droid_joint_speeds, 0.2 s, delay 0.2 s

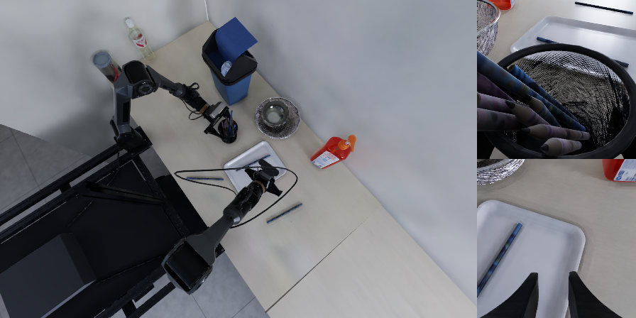R joints 20 88 -43 1 7 -5, 378 -227 125, 65 11 -76, 23 -97 5, 25. L joints -5 122 -57 81 -60 -29, 373 64 67, 23 -88 -41, -97 -26 0, 86. Camera 191 -265 911, 16 21 -97, 79 -61 0

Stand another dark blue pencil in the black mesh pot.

[-0.36, 0.29, -0.42, -0.09, 0.58, 0.09, 0.74, 0.00, 0.00, 0.00, 0.00, 0.00, 0.00, 0.30]
